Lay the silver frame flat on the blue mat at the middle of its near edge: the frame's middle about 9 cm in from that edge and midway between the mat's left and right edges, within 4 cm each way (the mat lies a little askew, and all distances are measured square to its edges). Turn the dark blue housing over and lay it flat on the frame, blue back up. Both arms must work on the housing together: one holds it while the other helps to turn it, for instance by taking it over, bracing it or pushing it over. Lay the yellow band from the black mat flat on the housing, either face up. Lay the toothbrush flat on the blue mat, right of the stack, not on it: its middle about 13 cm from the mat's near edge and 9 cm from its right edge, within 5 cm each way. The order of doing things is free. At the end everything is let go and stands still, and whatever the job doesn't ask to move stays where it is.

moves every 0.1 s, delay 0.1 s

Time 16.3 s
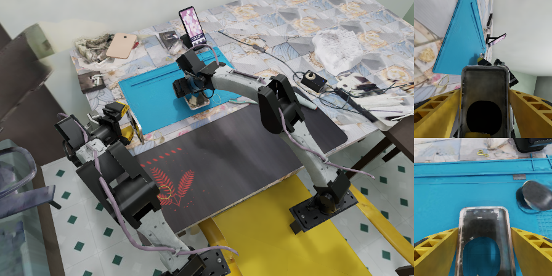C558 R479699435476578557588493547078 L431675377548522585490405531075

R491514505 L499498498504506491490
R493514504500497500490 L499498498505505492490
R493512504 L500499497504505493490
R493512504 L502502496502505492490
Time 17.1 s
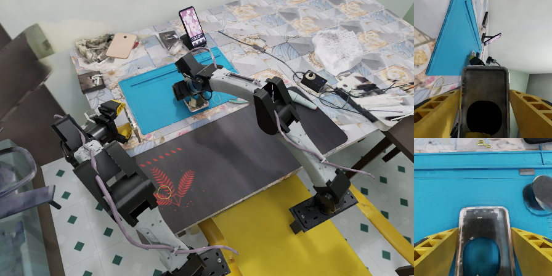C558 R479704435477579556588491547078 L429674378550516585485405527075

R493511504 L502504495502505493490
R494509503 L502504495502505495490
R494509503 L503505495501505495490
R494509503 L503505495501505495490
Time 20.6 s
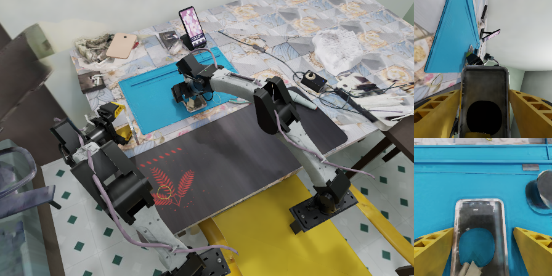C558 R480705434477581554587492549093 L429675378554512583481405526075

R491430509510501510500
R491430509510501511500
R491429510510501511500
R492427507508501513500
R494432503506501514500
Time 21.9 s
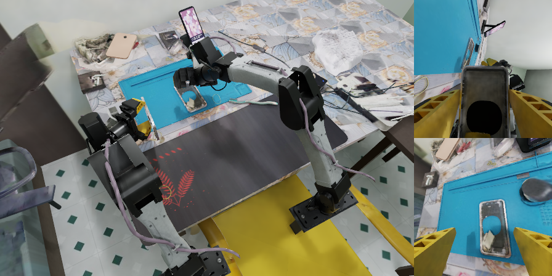C558 R481683426452575545585528544093 L445680386556512582481405526075

R509479473482502524500 L531484515
R509481472481502524500 L526484512
R508483470480501523500 L522484510501497500490
R508485468479501523500 L518484509502497501490
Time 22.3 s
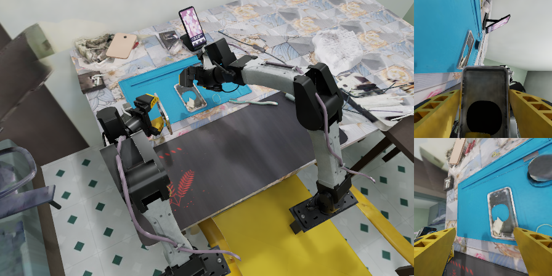C558 R484679418437569535577553535093 L455680390556513582480406528075

R508485468479501523500 L517483508502497501490
R507485467479501523500 L515483507502497501490
R507485467479501523500 L514483506503498501490
R506486466478500522500 L512482505503498501490
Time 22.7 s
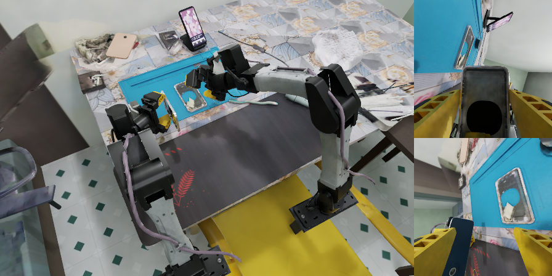C558 R486676409422558525563574523093 L460680393556513582480406529075

R506487466478500522500 L512483504503498501490
R504488466478500521500 L511484503503498501490
R503490465477500521500 L511484503503498501490
R503493475481500514500 L507484502503499501490
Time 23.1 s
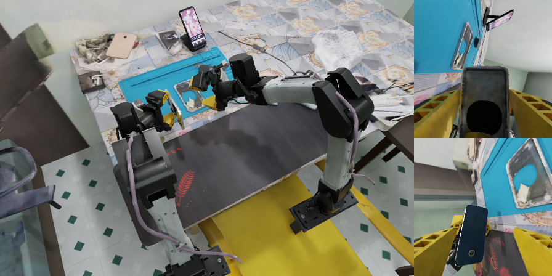C558 R487672400411542518544589509093 L463680395555513582480406529075

R500495476481499512500 L507483502503499501490
R496493478484499513500 L507483502503499502490
R496493478485499513500 L508483502503499502490
R496497480487499508500 L507483501503499502490
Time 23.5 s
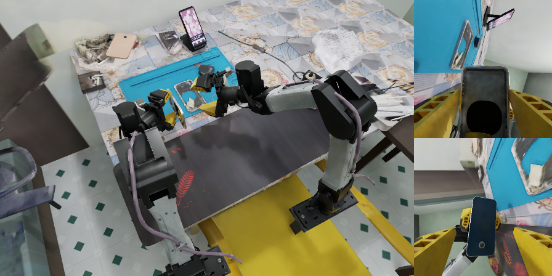C558 R487670396406531514531595496093 L464680395555514582480406529075

R494499482488498506500 L505483501504499501490
R493498485491499506500 L505482501504499501490
R493499486491499507500 L506483501503499501490
R493505486490499506500 L506484501503499501490
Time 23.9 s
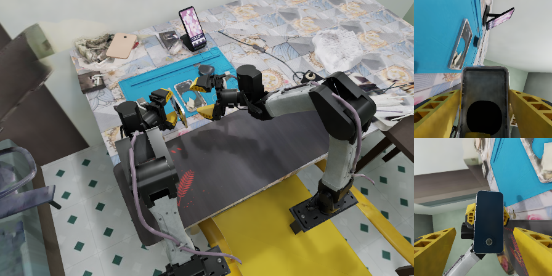C558 R485668393404524512523597490093 L465680396555513582480406529075

R493508487489499505500 L506484501503499501490
R492513487488498504500 L506484501503499501490
R494517489490498501500 L505484501503499501490
R497519491491498499500 L504484500503499501490
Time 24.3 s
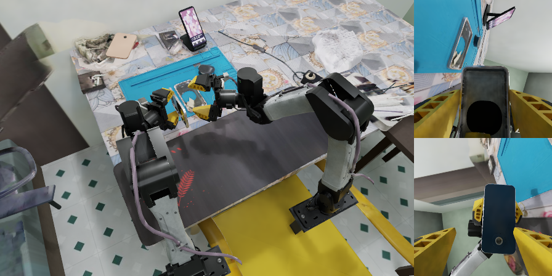C558 R482665391402517511516598485093 L466680396555514582480406529075

R499517492494499498500 L503484500503499501490
R499515493495499498500 L503484500503499501490
R499515493496499498500 L503483500503499501490
R499514494496499498500 L503485499503499501490
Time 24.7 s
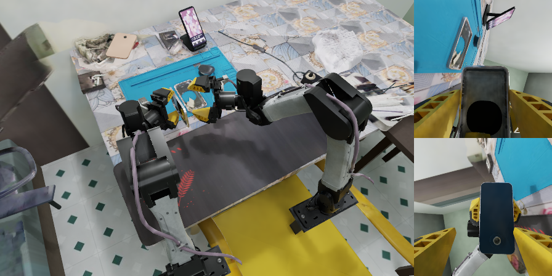C558 R483666390402518511516597482093 L466679396555513583480406528075

R499512495497499499500 L502489499
R499508497 L501496499
R499503499 L500501500
R500500499
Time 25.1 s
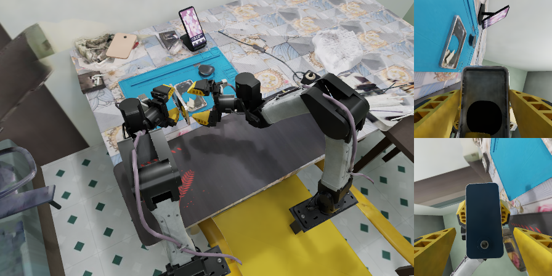C558 R482670389402519509517596479093 L466676396554512583481405526075

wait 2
R494499500
R489500500500498500500
R485499500501497501500
R484494502502498502500
R485488503503498503500
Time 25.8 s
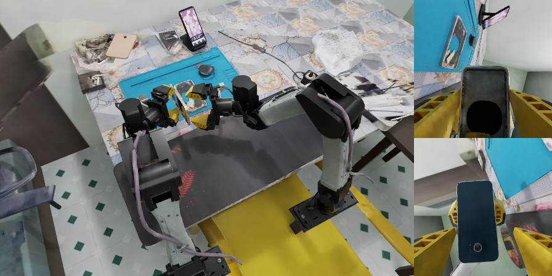C558 R480674387403522507520595478093 L466676396554512583481405526075

R485485503503498503500
R486485503503498503500
R486486502503498503500
R487487502503498503500
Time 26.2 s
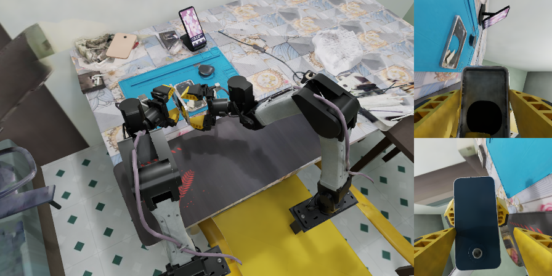C558 R477673386402520505519596479093 L466676396554512584480405526075

R489488502503499503500
R490488502503499502500
R491488501503499502500 L502500499
R491488501503499502500 L502500499
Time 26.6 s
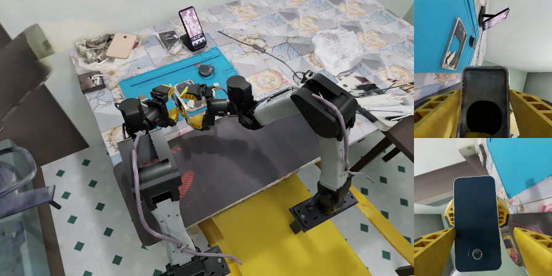C558 R477673387402520505519596479093 L466676396553512584480405526075

R491488501503499502500 L502500499
R491488501503499502500 L502500499
R492488501503499502500 L502500499
R494490500502499502500 L503500499
R500497502
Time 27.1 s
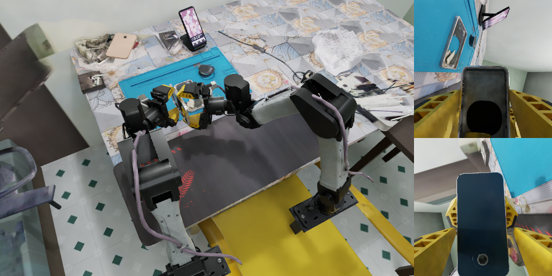C558 R473669385402518503517597481093 L467676396554512583480406526075

R504501506 L498501500
R504501506 L497501501
R504501505 L497501501
R503501504 L497501501
R503501503 L498501501
R502501503 L498501500
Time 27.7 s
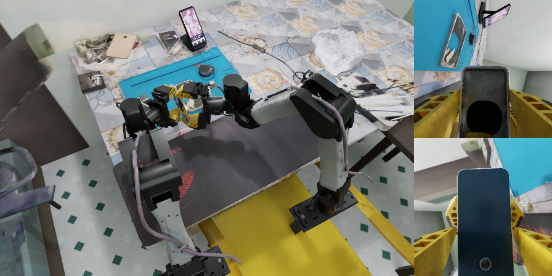C558 R473669386402518503517597481093 L467675396555512583480406526075

R502501501 L498501500
L498501501
hold
hold
R501501500500500500469
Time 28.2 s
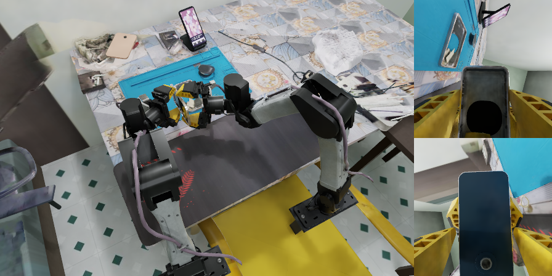C558 R474669386402518504517597481093 L467675396555512583481405526075

R500501500500500500469
R500501500500500500485
R500500500500500500487
R500500500500500500487
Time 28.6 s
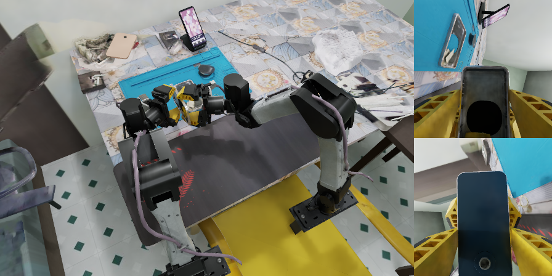C558 R474670386402518504517597481076 L467675396554512583481405526075

R500500500500500500487
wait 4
L500501500500500500519
L500501500500500500519
L500501500500500500513
hold
